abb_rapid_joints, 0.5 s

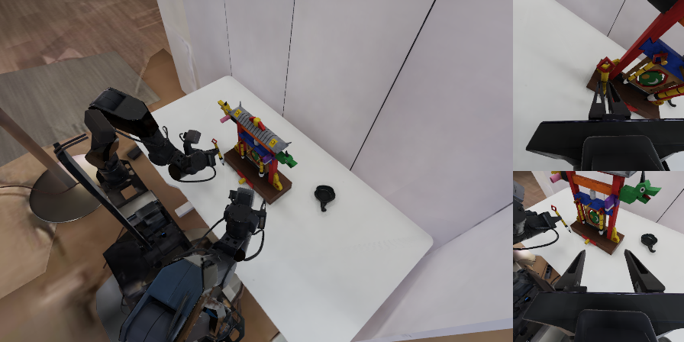R joints 23 78 -12 -43 14 -5, 260 -177 213, 73 56 -39, 61 -80 -1, 69. L joints -56 121 -41 -33 61 -68, 325 105 119, 90 21 -39, 35 -86 36, 9. Camera 30 -471 900, 37 43 -82, 76 -65 0
T_ROB_R: MoveAbsJ [23.0,78.2,-11.6,-42.5,14.3,-4.9], vmax, fine, tool0;
T_ROB_R: g_MoveTo 69.4;
T_ROB_L: MoveAbsJ [-56.5,120.8,-40.6,-32.5,61.2,-67.9], vmax, fine, tool0;
T_ROB_L: g_MoveTo 9.3;

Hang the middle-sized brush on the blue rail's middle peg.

T_ROB_R: MoveAbsJ [22.2,77.8,-12.2,-41.5,15.0,-5.3], vmax, fine, tool0;
T_ROB_R: g_MoveTo 69.6;
T_ROB_L: MoveAbsJ [-59.7,126.6,-46.5,-47.3,58.8,-38.6], vmax, fine, tool0;
T_ROB_L: g_MoveTo 0.0;
